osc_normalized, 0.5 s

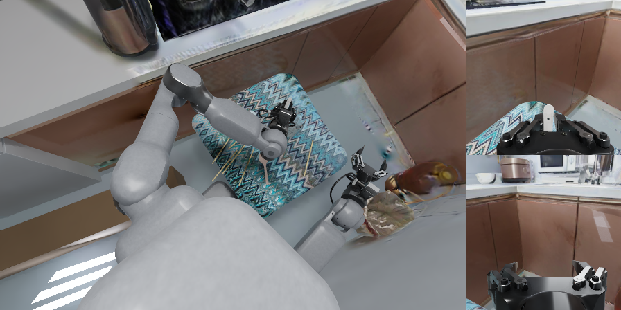R 657 -198 274, 95 14 -27, 15 -99 0, 88. L 610 185 239, 81 32 -49, 37 -93 1, 16. Camera 100 9 1148, 19 19 -96, 71 -71 0

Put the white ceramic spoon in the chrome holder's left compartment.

[0.000, 0.000, 0.000, 0.000, 0.000, 0.000, -1.00, 0.002, -0.003, -0.314, 0.000, 0.000, 0.000, 1.00]
